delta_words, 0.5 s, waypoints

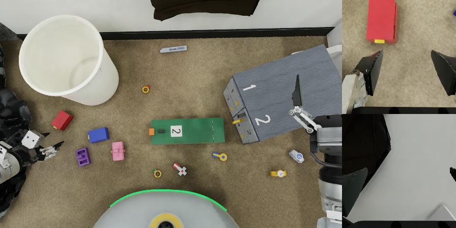R 250 386 150, -10 -18 98, 79 -61 -3, 100. L -485 790 68, 14 88 46, 86 12 -50, 63. Camera 860, -7 98 19, 100 7 0

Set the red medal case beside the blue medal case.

L left 14 up 12 away 68 tipnear 14 cw 2 tipleft 1 open 3
